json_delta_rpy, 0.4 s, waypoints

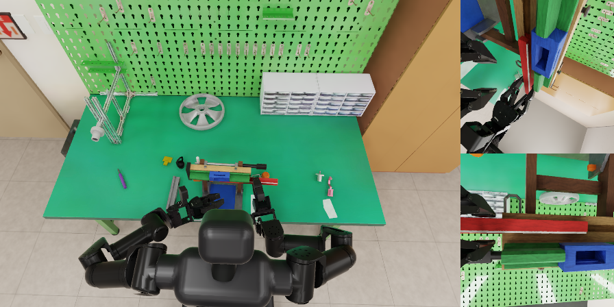R 461 -120 229, 97 24 5, -6 1 100, 36. L 374 46 212, 49 -87 -10, -75 -48 45, 39. Camera -151 -29 1428, 54 2 -84, 4 -100 0

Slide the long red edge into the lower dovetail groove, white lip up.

{"right": {"position": {"x": -38.1, "y": -21.3, "z": -1.6}, "rotation": {"roll": 3.2, "pitch": -4.0, "yaw": 5.3}, "grip": 0.34}, "left": {"position": {"x": 0.1, "y": 0.0, "z": 0.1}, "rotation": {"roll": -0.1, "pitch": 0.1, "yaw": 0.0}, "grip": 0.37}}
